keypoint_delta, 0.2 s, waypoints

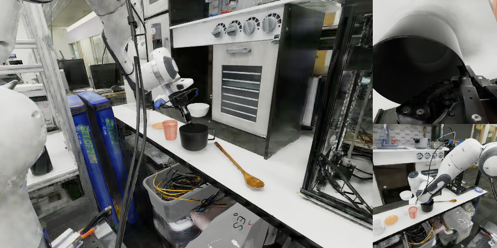R 11 302 787, 37 93 0, -19 7 98, 4. Camera 384, -1 35 94, 100 3 0

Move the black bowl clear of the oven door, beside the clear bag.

R501504503499500505500500496
